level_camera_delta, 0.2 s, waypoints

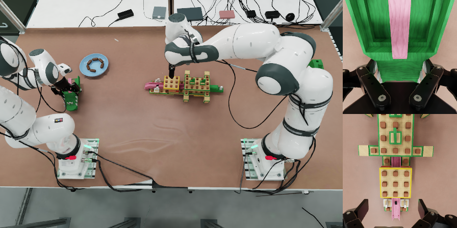R -16 898 685, -6 100 0, -7 -1 -100, 88. L -657 1043 615, 1 99 -10, 99 1 17, 82. Camera 1087, -2 91 42, 100 2 0

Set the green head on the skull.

R500500500500500500501 L499461501499499500460
